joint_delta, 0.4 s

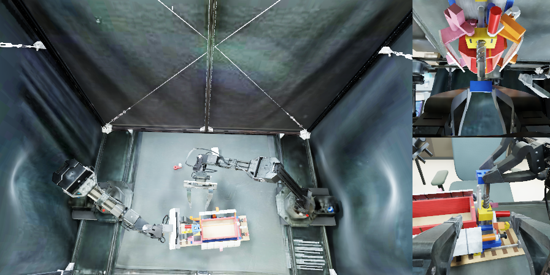R joints -20 42 -16 76 101 -121, -45 28 181, -99 5 -13, 4 100 3, 61. L joints -32 -6 36 80 32 81, -135 37 205, 8 -85 -51, 100 9 0, 27. Camera -229 15 1235, 45 -1 -89, 2 -100 2

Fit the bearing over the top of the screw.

L504518509530494464473
